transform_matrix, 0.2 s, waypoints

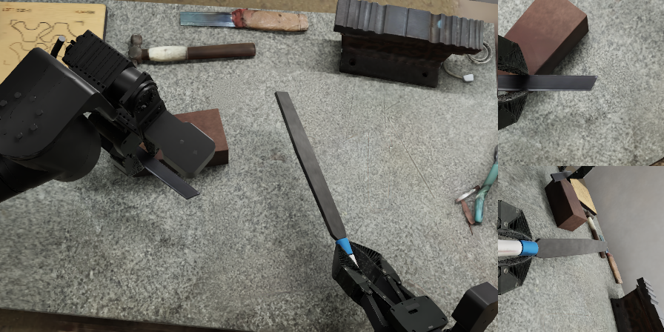R 298 -156 77, 75 53 -39, 33 -81 -49, 20. L 412 149 97, -1 0 -100, -83 56 1, 21. Camera 143 1 855, 33 -1 -94, 7 -100 3
right matrix: 0.572 0.326 0.753 0.298 -0.240 -0.811 0.534 -0.156 0.784 -0.486 -0.385 0.077; gripper: 0.020
left matrix: -0.560 -0.828 -0.006 0.412 -0.828 0.560 0.000 0.149 0.003 0.006 -1.000 0.097; gripper: 0.021

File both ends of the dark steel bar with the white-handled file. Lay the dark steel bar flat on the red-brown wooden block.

right matrix: 0.548 0.213 0.809 0.297 -0.438 -0.750 0.495 -0.105 0.712 -0.626 -0.318 0.081; gripper: 0.000
left matrix: -0.016 -1.000 0.004 0.452 -1.000 0.016 -0.001 0.107 0.001 -0.004 -1.000 0.096; gripper: 0.000
